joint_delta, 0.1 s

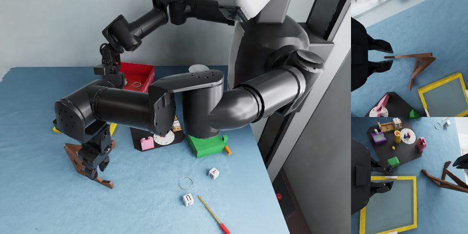R joints -97 -21 104 -67 -49 41 52, 580 -56 71, 5 34 -94, 99 -15 0, 23. L joints 75 142 69 -66 96 68 -7, 573 286 75, 19 -10 -98, -49 -87 0, 24. Camera 315 703 724, -1 -73 -68, -100 1 0

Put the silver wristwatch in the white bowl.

R490491510491509500513501 L500500500500500500500501
